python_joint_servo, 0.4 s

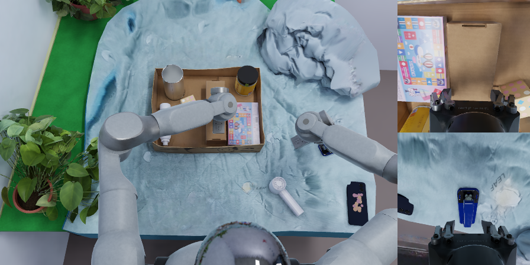R joints 20 38 -86 95 -31 -34 -78, 492 -445 96, 19 -54 -82, 95 32 0, 54. L joints -14 -77 80 -68 34 -16 56, 629 -6 60, 38 -1 -92, 0 100 -1, 72. Camera 4 60 1302, 40 0 -92, 1 -100 0
right.servo_j([0.353, 0.664, -1.497, 1.650, -0.540, -0.586, -1.366])
right.gripper.move(0.054)
left.servo_j([-0.243, -1.346, 1.388, -1.187, 0.595, -0.284, 0.985])
left.gripper.move(0.072)

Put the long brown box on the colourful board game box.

right.gripper.move(0.053)
left.servo_j([-0.212, -1.347, 1.349, -1.174, 0.628, -0.302, 1.002])
left.gripper.move(0.067)
